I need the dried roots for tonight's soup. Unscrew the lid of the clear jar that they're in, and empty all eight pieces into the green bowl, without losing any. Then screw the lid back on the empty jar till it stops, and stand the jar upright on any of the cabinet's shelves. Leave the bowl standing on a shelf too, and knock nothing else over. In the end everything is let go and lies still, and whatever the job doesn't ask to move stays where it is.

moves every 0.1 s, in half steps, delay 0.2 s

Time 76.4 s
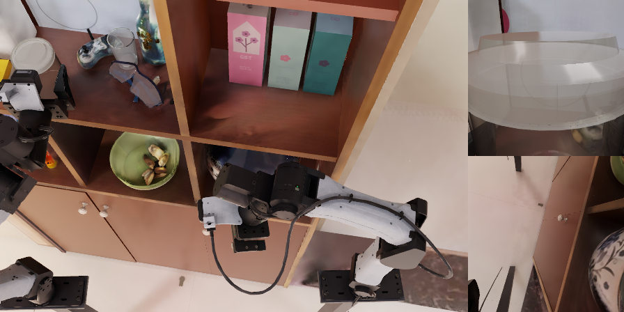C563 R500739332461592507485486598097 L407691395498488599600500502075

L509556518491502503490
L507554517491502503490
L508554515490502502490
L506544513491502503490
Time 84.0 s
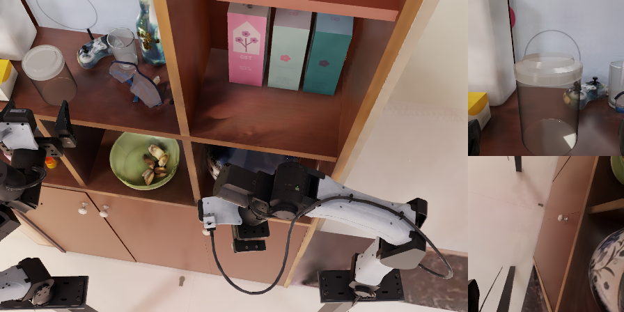C563 R500739332461592507485486598097 L408692375499491600600501501097

done
